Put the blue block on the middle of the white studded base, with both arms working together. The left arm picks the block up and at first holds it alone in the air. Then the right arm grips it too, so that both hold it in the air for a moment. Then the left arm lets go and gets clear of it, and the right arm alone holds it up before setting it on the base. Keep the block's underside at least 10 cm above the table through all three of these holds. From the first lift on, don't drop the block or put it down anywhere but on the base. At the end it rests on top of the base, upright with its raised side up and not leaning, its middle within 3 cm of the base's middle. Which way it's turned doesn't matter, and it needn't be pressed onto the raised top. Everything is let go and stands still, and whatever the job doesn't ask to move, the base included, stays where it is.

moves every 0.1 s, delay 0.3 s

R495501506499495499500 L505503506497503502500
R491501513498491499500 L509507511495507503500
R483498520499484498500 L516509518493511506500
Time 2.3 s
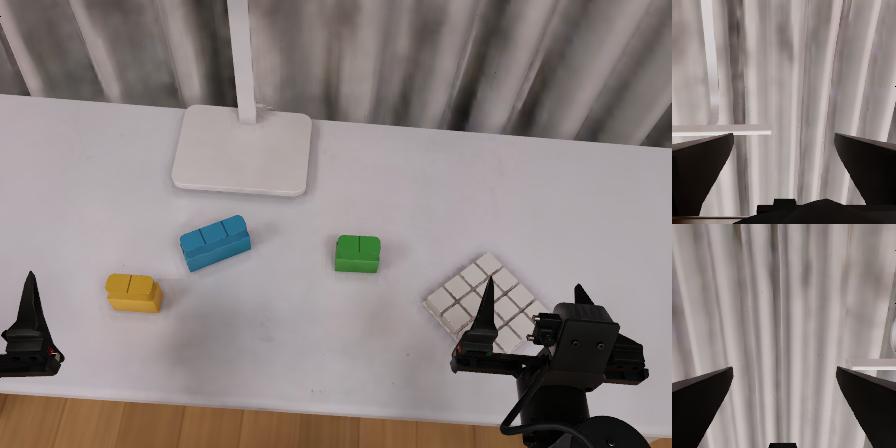C559 R558633311509505600400500509084 L431628309497507600400504497085

R479494524501480497500 L519508522493514507500
R477492525503478496500 L521510524493515508500
R477491524503478496500 L521512524493516508500
R477493522503478496500 L521515524493516508500
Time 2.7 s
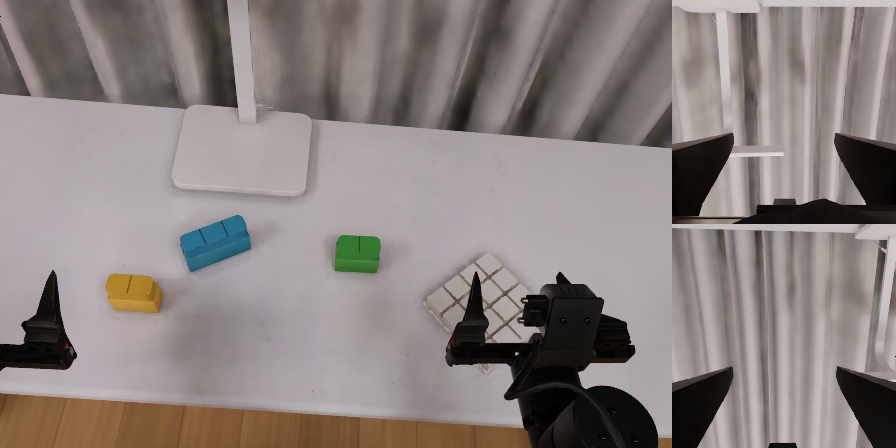C559 R554638316494514599400501494084 L436635315507521597400500508085

R477496521502478496500 L521517524493516508500
R478499519501478496500 L520520523492516508500
R479501518500478496500 L520522523492516508500
R486501510500486497500 L514513514496510505500
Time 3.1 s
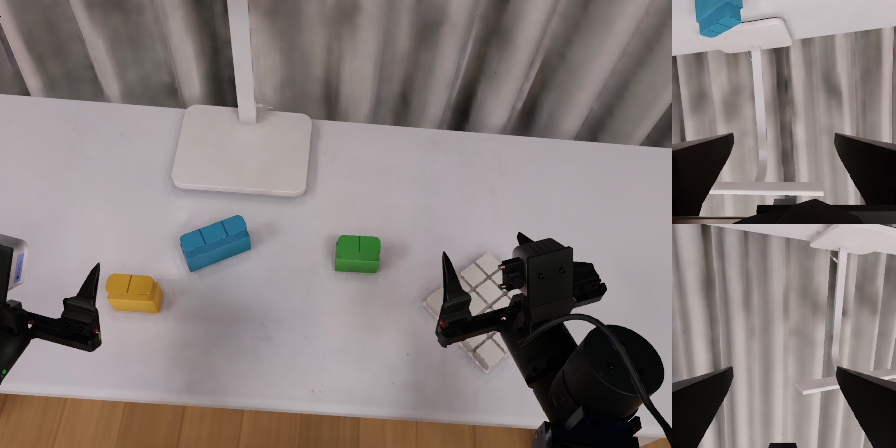C559 R547638324468516593406504467084 L443643323523536590404494527085

R486503508500486497500 L513514513495510505500
R484506511498482497500 L516520517493513506500
R481509513497479497500 L518528519490516507500
R481510511496478497500 L519531516489516508500
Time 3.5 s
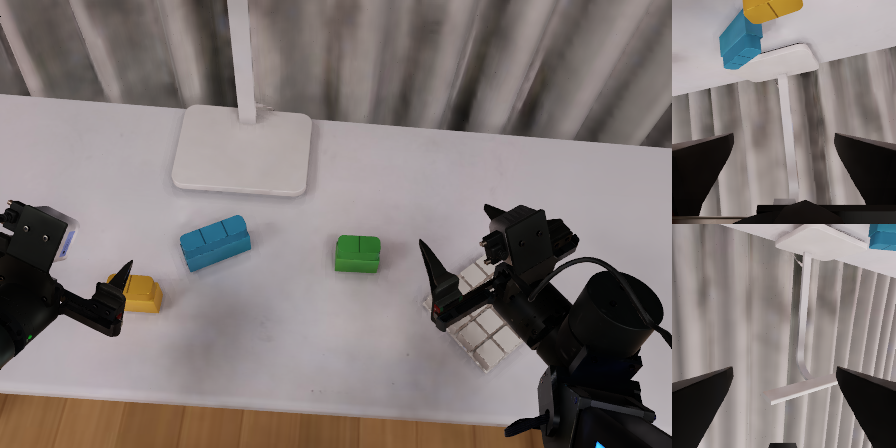C559 R541639330450518585415507449084 L448650330533546582410490541085

R481511509496478496500 L518529515489516508500
R481511508496478496500 L517530513488516508500
R482512506496478497500 L515528511488516507500
R482512505495477497500 L514527509488515507500
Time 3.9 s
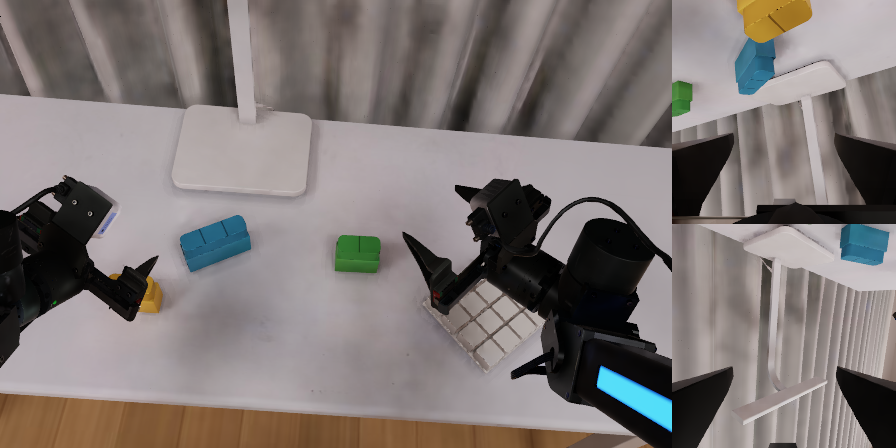C559 R536641335431524569431508428084 L454660337542560568420489559085

R483512503495477497500 L513525506488514506500
R484511501495478498500 L511522504489513505500
R489509497496485500500 L508515500492509503500
R490507496496486500500 L507513499493509503500
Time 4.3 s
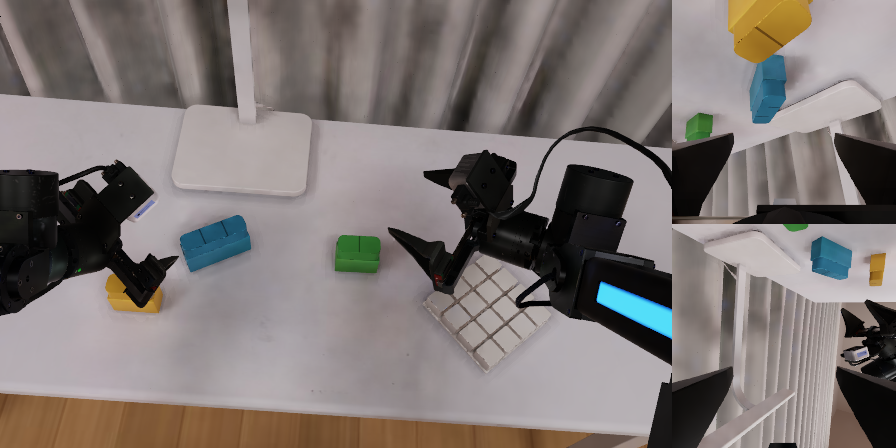C559 R531645340417530547453508412084 L458669343546572551432492573085

R490506499497485499500 L507513500493509503500
R490505498497486500500 L506512500493508502500
R491505496496486500500 L506511498493507502500
R492503497496486500500 L506510499493507502500
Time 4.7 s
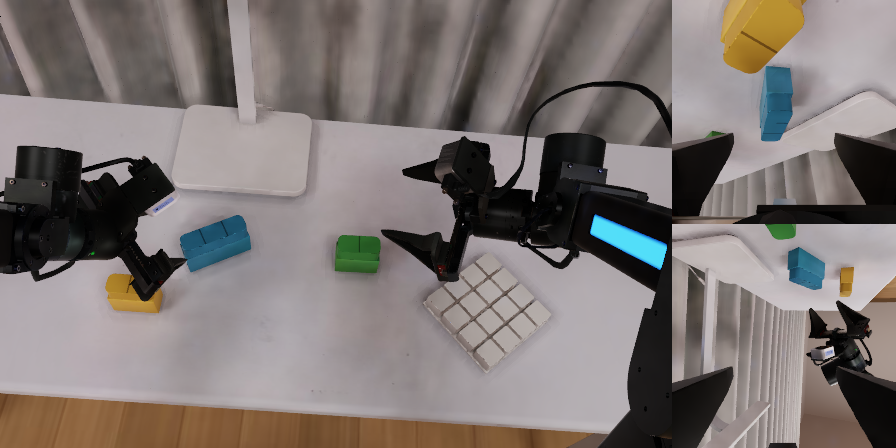C559 R529647341411535531470507405084 L460673345547578540440495580085

R491504497496486500500 L506510499493508502500
R493504495496490501500 L503509497495506501500
R494504496495489500500 L504509496494506502500
R494504498495486499500 L505509498493508502500
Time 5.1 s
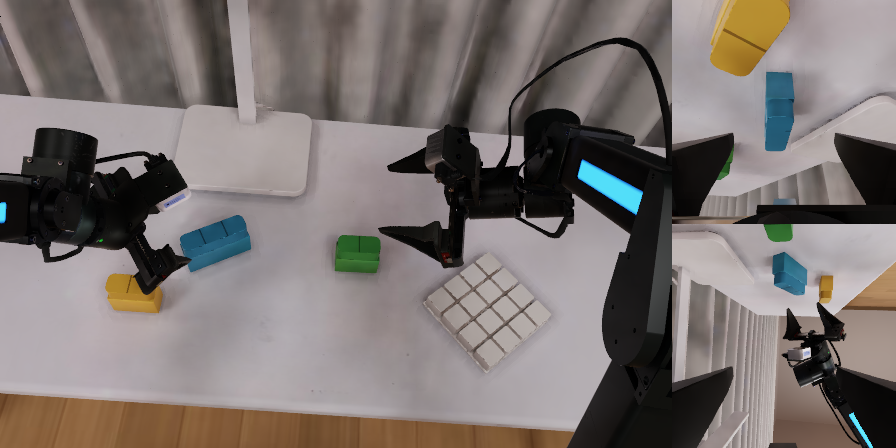C559 R527648343408537515486506401084 L462676346547582532447498585085

R495504495495489499500 L504507498494506502500
R496503492495495500500 L502506495495503500500
R498501495497499501500 L501505495497501500500
R498501497 L501505496
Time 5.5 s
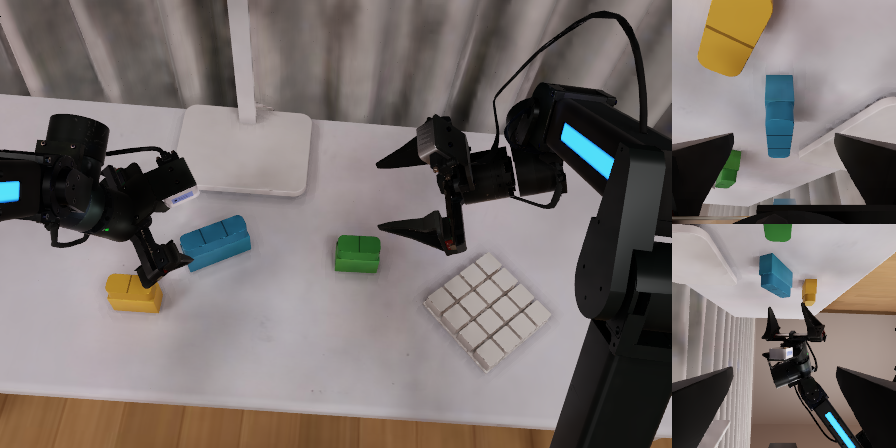C559 R526649343408540501501504400084 L462677347547585524453500588085

R499501497 L501505496
R499501498 L501505496
R498501498 L500504497
L500503497
L500501498
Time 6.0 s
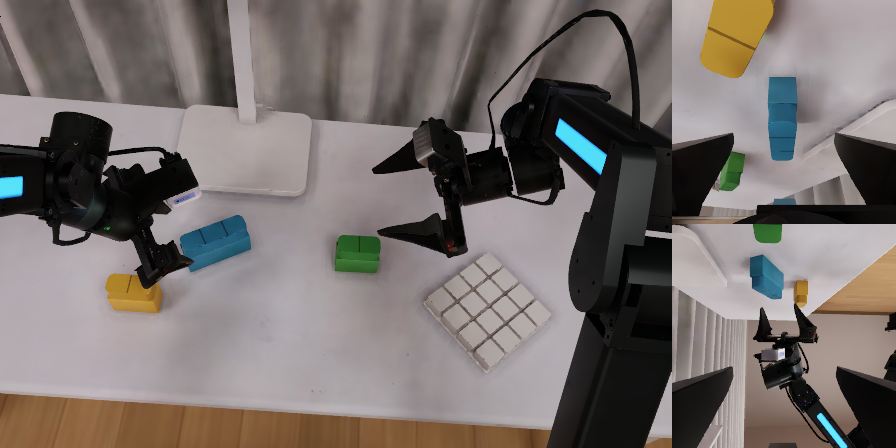C559 R526649342408540499502502400084 L463678346546586523453502588085

hold
hold
hold
hold
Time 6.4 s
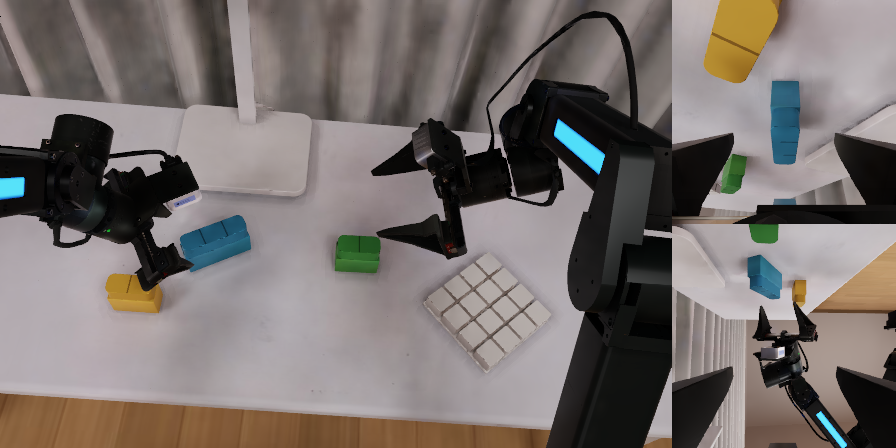C559 R526649342408539499502501400084 L463678345546586522454502589085

L505508503
L509513506
L511514508
L509509509
L507507509
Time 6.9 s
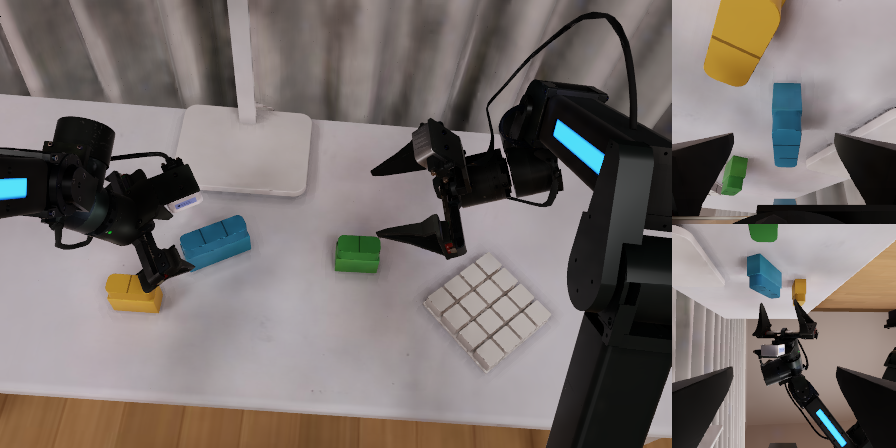C559 R526649342408539499501501400084 L464682345547586520454504589085

L504507508
L504506507
L503504506
L503504506501499501460
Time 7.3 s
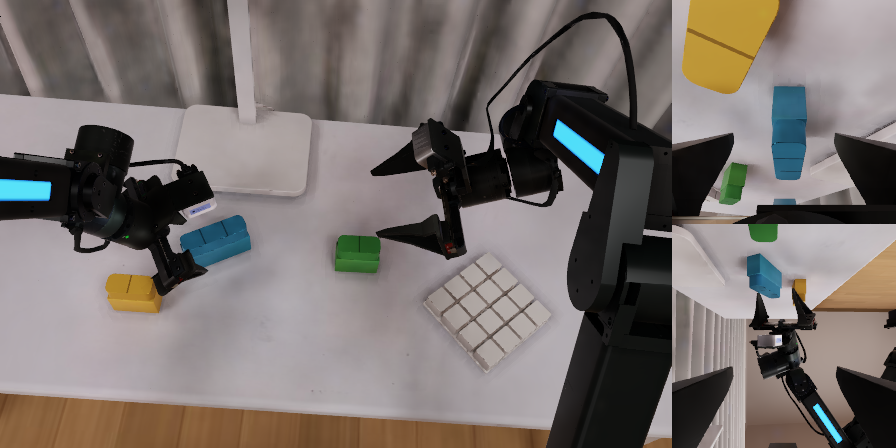C559 R526649342408539499501501400084 L467685347548586520455504589085

L503505506501499501460
L503505506501498501460
L501503505501498501460
L500500505502499501460
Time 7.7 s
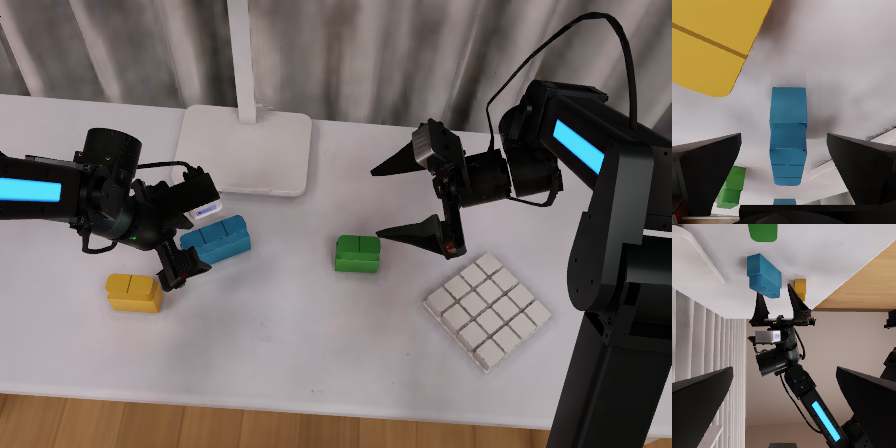C559 R526649342408539499501501400084 L468687347548586520455504589052

L499500504501499501472
L499500504501499501472
L499499504501499501472
L499500504
